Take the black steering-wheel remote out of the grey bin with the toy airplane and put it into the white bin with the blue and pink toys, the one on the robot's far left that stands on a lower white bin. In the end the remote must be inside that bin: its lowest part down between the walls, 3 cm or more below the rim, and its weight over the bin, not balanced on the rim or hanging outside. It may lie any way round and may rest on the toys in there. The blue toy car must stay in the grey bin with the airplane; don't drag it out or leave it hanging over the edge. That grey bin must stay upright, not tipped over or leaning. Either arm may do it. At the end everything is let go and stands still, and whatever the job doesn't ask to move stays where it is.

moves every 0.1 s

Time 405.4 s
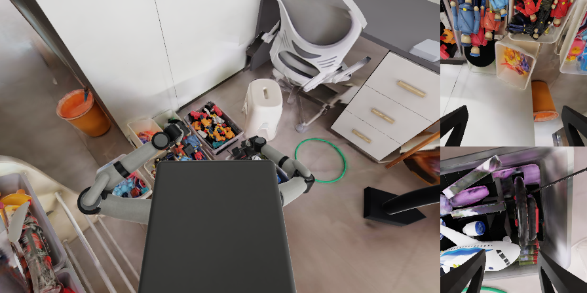C559 R546792414500600500460500592051e588711339 L446712390466588533431501427089e401674304

R495520519499492501500 L493474504507500508500e509483489
R498525521499493500500 L492465507511500509500
R494517513499495500500 L496471506509500506500
R493506507 L495483502505500505500
R495499504 L495484502504500505500
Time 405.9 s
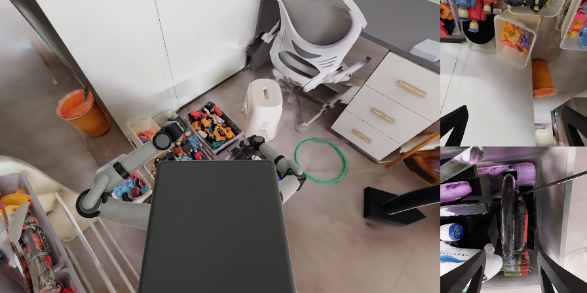C559 R545800420500600499453501588051e583717343 L443701392457580543431502428089e404669301

R498497503 L496483502504500505500e508489492
R499497502 L497485502504500505500e509487491
R499497502 L498486502504500504500
R499497502 L500484504505501502500
R499498502 L497491502503500502500
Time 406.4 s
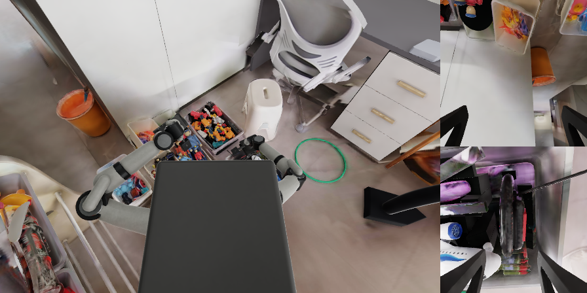C559 R545800420500600499453501588051e583717343 L442696392452574547431501428089e407666299

R499499501 L497492502e506492493
L497492502502500502500e508491492
L498490502503501502500
L501491502503501501500
L499496501
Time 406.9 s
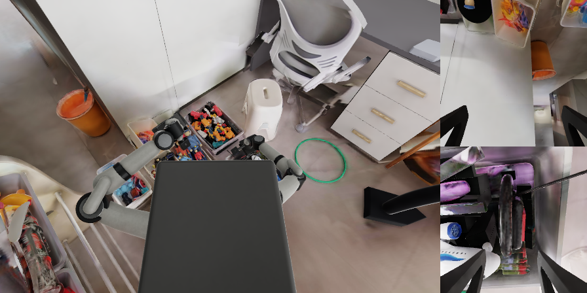C559 R545800420500600499453501588051e583717343 L441693393450572549431501428089e409664297

L499498501
L499498501
L499499501
hold
Le503497497
R500514499
R500527499501499500500 Le499501501
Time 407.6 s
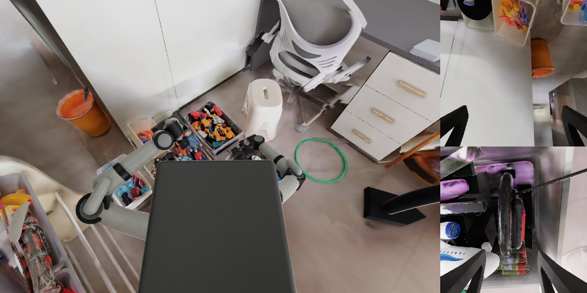C559 R545802421501600500453501588051e582718344 L441692394450571550431502428089e409663296

R499535497 Le498503503
R498532497 L500503499
R497524499 L497506498
R497514500
R497511501
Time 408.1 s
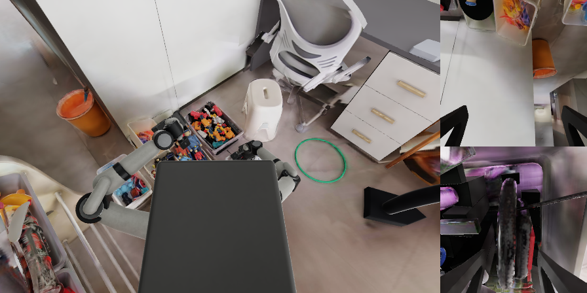C559 R545813419501600499452502588051e579724344 L441692393450571550431502428089e409663296

R499510502
R499512501
R498511500
R498508501
R498507502
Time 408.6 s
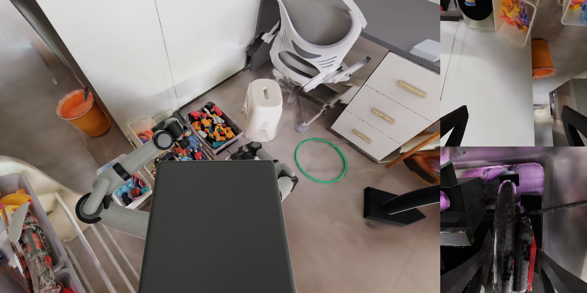C559 R545818420501600499452501588051e578727345 L441692393450571549431502428089e409663296

R499507502
R498507501
R498507500
R499504501501500501460
R499502501501500501460
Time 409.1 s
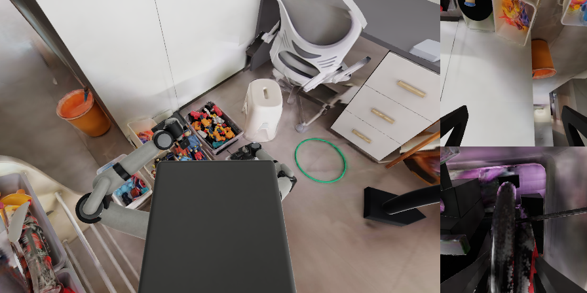C559 R545820419501600499452501588036e577728345 L441692393450571549431502428089e409663296

R499501502501500501462
R499501502501500501467
R499501502501500501467
R499501502501500501467
hold
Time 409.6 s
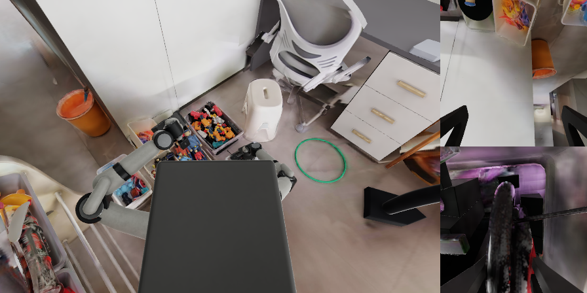C559 R545820419500600499451501587034e577728345 L441692393450571549431502428089e409663296

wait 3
R498494502
R496488504
R492475505
R490465506
R489454508
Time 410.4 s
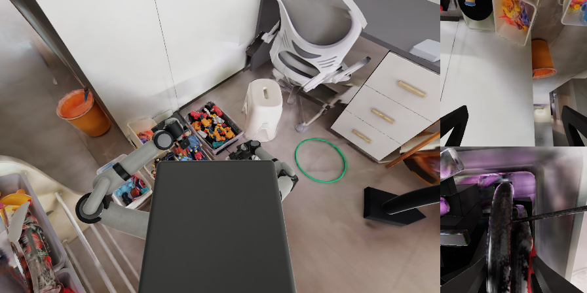C559 R541812421499600499451500587034e578725345 L441692393450571549431502428089e409663296

R490449508
R485443504
R485441502
R482443497499504503490
R478445493498507506490
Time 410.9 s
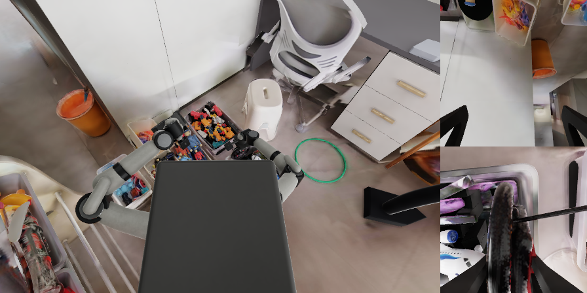C559 R532786422496600499454499589033e580713346 L441692393450571549431502428089e409663296

R474448489496508509490
R472446490496509511490
R468449488497510511490
R466452486497509510490e499475499
R466464485497507509490e496479501
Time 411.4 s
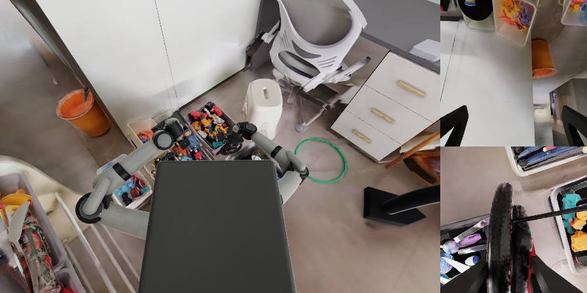C559 R517764415478597494469498595033e581705345 L441692393450571549431502428089e409663296

R469472489499506508490
R468479487498506507490
R479486491498504505490
R476486492499503505490
R471486490499505507490
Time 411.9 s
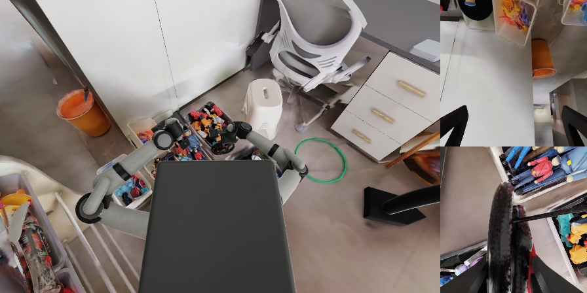C559 R507757411469595494477499597033e580703346 L441692393450571549431502428089e409663296

R463485486498505508490
R473490489498503506490
R475494489498503505490
R471495487498505506490
R462493484497505508490
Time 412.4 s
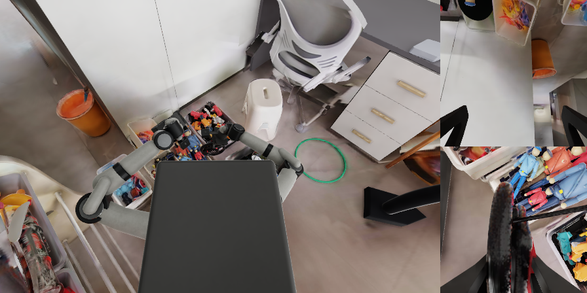C559 R491752406458591495486499599033e576706349 L441692393450571549431502428089e409663296

R472495487498502506490
R475497489498503505490
R472498487497506506490
R462498482497506508490
R472498484498502506490
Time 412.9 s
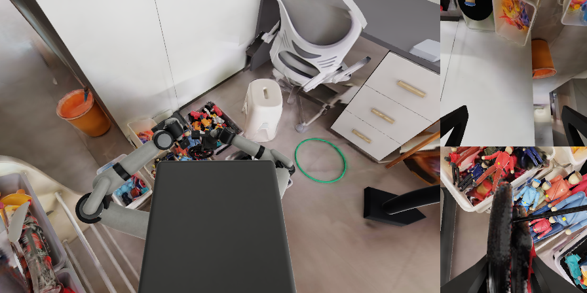C559 R477751400449586497494500600033e570713353 L441692393450571549431502428089e409663296

R474499487498502505490
R472499488497505506490
R462498482497505508490
R472498483497502506490
R474498486497502506490
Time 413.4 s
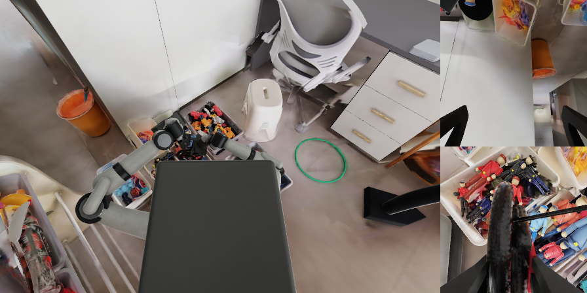C559 R464751395441581498500503600033e563723355 L441692393450571549431502428089e409663296

R471498487498505506490
R462498482497505508490
R472498482497501506490e482514501
R474497485497502506490e483513500
R471498488499504506490
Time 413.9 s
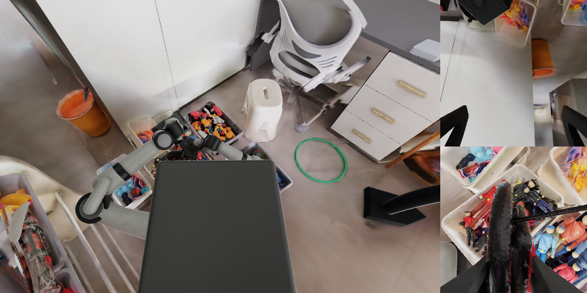C559 R451751390433574502510506599033e552733355 L441692393450571549431502428089e409663296

R462498482497505508490
R474499484497502505490
R475499485497502505490
R471499487498504506490
R463499483497505508490e468522488
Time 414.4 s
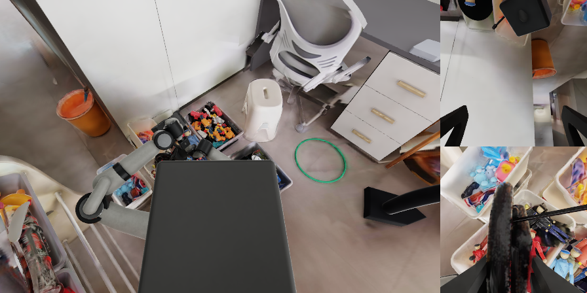C559 R436751384426567506517511598033e538745351 L441692393450571549431502428089e409663296

R475499485498502505490e481510494
R475497485498502506490
R470496486498504507490
R461497481497504509490
R474497486498502506490
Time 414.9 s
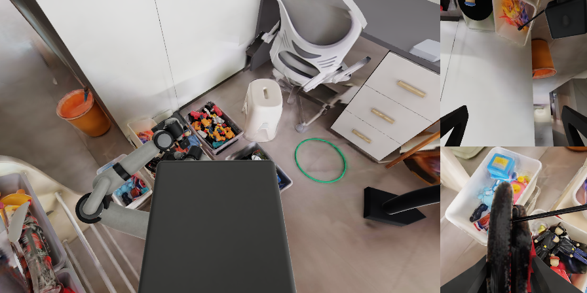C559 R422751377420560508522517596033e525752344 L441692393450571549431502428089e409663296

R476496490499503505490e484504493
R470496489499504506490e480504490
R461495480498503508490
R474496484498501506490
R477495490
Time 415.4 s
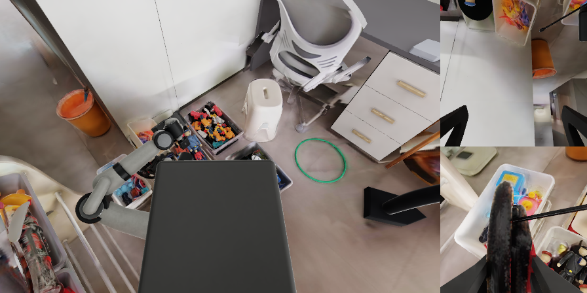C559 R410751372417554512527521594033e516755339 L441692393450571549431502428089e409663296

R471495490
R463495483
R475493487
R477494490
R470497489e477492491
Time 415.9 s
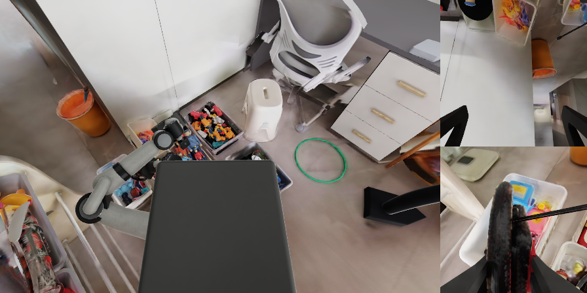C559 R398751368416554512527521594033e508751338 L441692393450571549431502428089e409663296

R463500483e473489490
R476495486
R478500489
R474509489
R469518485
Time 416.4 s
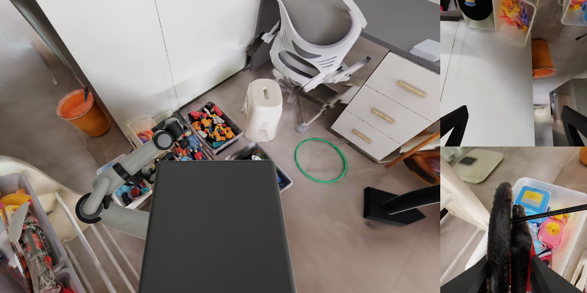C559 R383757362417554512527520594033e500747334 L441692393450571549431502428089e409663296

R481509491
R488510494
R487517494
R487529492
R493522495
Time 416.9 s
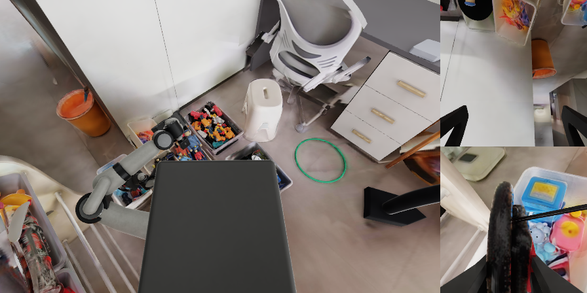C559 R377768359416554512527521594033e498742336 L441692393450571549431502428089e409663296

R498515500
R497511499
R498514497
R498513496
R498509496
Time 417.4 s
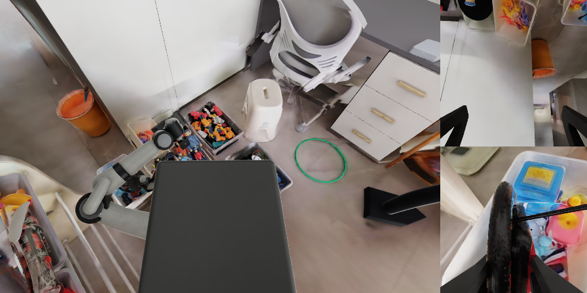C559 R377775360417554514528520594033e498740338 L441692393450571549431502428089e409663296

R497506495
R497504496
R497504496
R497503496
R497502496
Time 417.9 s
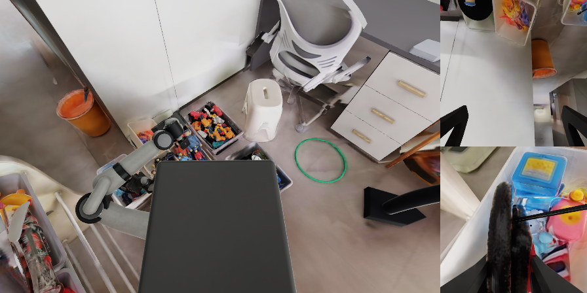C559 R377780360417554514528520594033e498741337 L441692393450571549431502428089e409663296

R497502496
R497500496
R497498496e499506495
R497497496e499505496
R498498496
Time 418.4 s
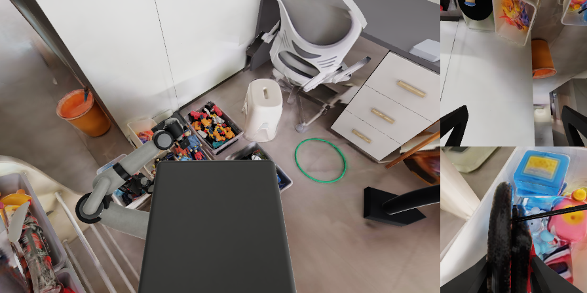C559 R377781359417554514528519594033e498743335 L441692393450571549431502428089e409663296

R498496497
R498496497
R498497498
R499498499
hold
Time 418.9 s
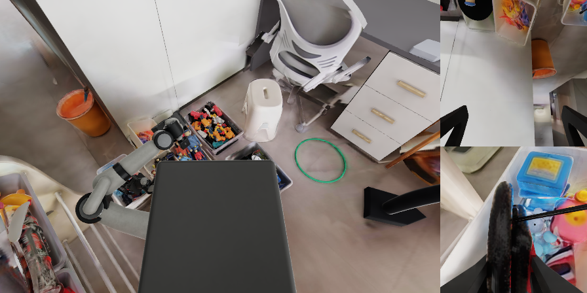C559 R376780358416553512527520594033e498743335 L441692393450571549431502428089e409663296

hold
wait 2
R500501498
R499503497
R499505496
R500505497
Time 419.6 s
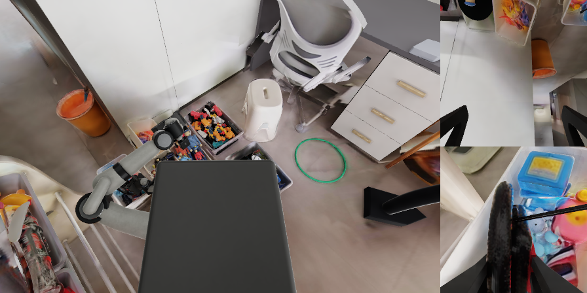C559 R376781358416553512527521594033e498744334 L441692393450571549431502428089e409663296

R499505496
R499506496
R499507495e499509491
R499505496e499509491
R499506496
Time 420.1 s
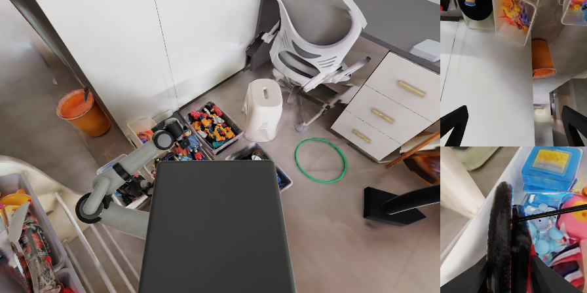C559 R376783356416553512527520594033e497747332 L441692393450571549431502428089e409663296

R500505498
R500507499499501499490
R500506499
R500507499
R500507499
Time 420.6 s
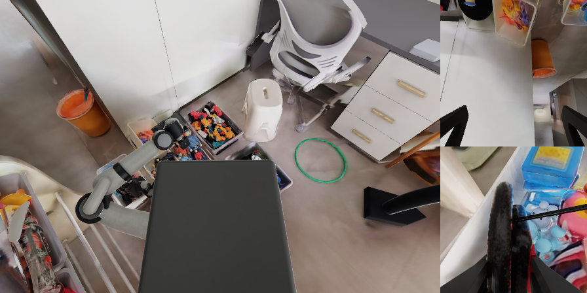C559 R376785356416553513527520594033e497748330 L441692393450571549431502428089e409663296

R500508500
R500507500
R499507499
R499508499
R500500500500500500490
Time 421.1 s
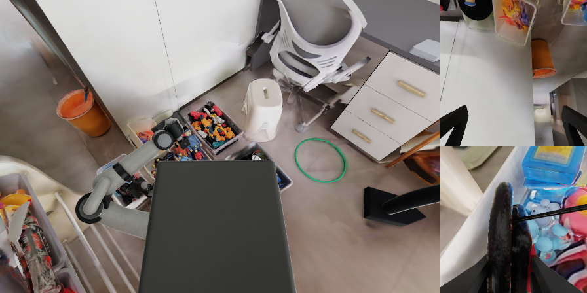C559 R375786355416553512527521594033e497750328 L441692393450571549431502428089e409663296

R500500500
hold
R501503500
R501503500
R501505500
R501508499
R501508499
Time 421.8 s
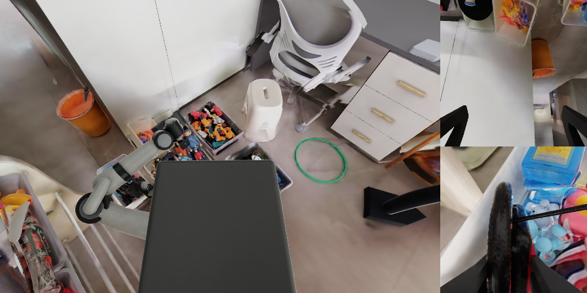C559 R375786356416553512527521594033e497750328 L441692393450571549431502428089e409663296

R500508499
R500500500
R500500500500500500490
hold
hold
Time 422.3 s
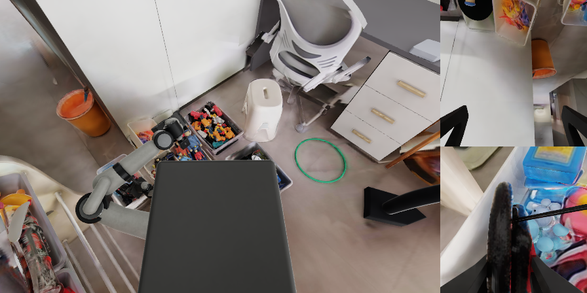C559 R375787355416553512526521594033e497750328 L441692393450571549431502428089e409663296

hold
R500501500500500500531
R500501500500500500531
R500501500500500500528
R500502499500500500508
hold
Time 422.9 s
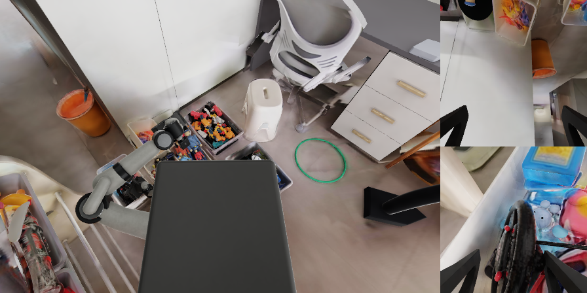C559 R375786356415552512526521594062e497751328 L441692393450571549431502428089e409663296

R500502499
hold
R507497498
R514492497
R524489496
R531489496
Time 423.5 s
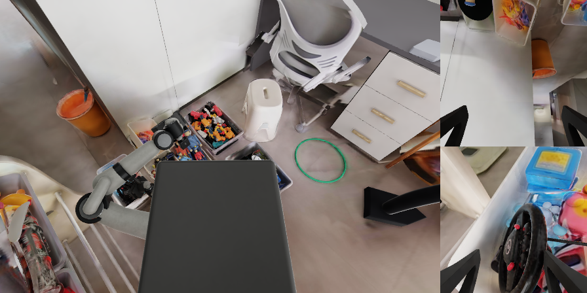C559 R380780354414550511525522594062e502755327 L441692393450571549431502428089e409663296

R531485497
R528482498
R520475499e506509493
R514470500e497504493
R507482501
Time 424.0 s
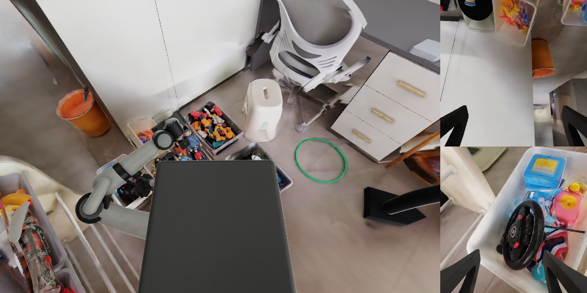C559 R391770353415552512526521594062e508761325 L441692393450571549431502428089e409663296

R501492501
R501502501
R502504501
R502503501
R501503501
R501503501
R501502501
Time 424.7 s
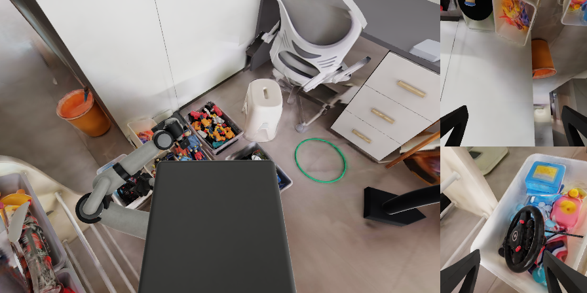C559 R390767353415551511525521594062e507761325 L441692393450571549431502428089e409663296

hold
hold
hold
hold
hold
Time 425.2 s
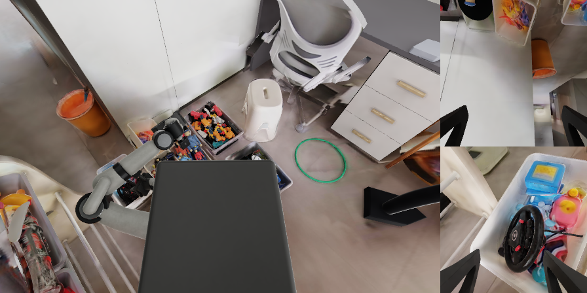C559 R390767353415551511525521594062e507761325 L441692393450571549431502428089e409663296

hold
hold
hold
hold
hold
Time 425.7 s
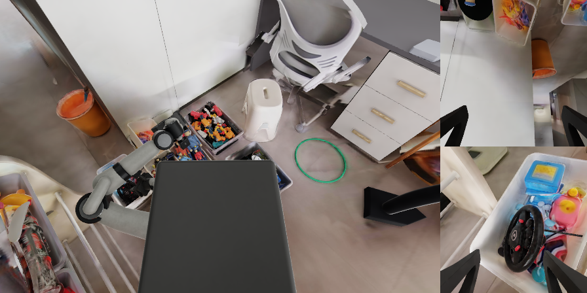C559 R390767353415551512526521594062e507761325 L441692393450571549431502428089e409663296

hold
hold
hold
